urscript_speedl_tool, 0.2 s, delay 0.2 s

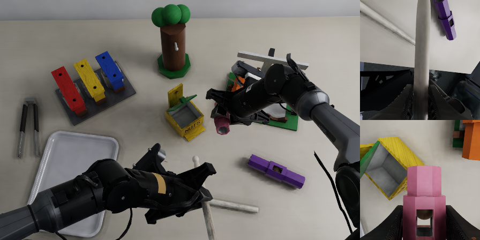R 106 744 349, -43 90 9, 88 44 -21, 38. L 41 652 130, 64 77 6, 67 -60 44, 14. Camera 856, 0 91 41, 100 0 0

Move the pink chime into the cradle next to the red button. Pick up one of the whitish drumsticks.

speedl(in_tool([0.075, 0.105, -0.003, -0.30, 0.29, -0.07]), a=5) # right
rq_move(183) # right
speedl(in_tool([-0.002, 0.002, 0.001, 0.00, 0.03, 0.03]), a=5) # left
rq_move(255) # left
